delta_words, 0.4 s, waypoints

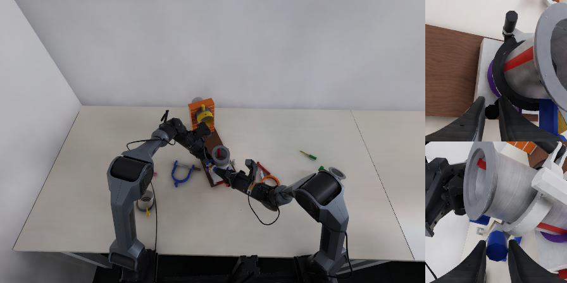R 27 824 426, -79 22 58, 38 91 17, 20. L -25 834 508, 53 85 2, 42 -25 -87, 12. Camera 929, 0 82 57, 100 0 0

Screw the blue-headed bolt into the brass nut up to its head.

R tipaway 0 open 15 L tipaway 0 close 12
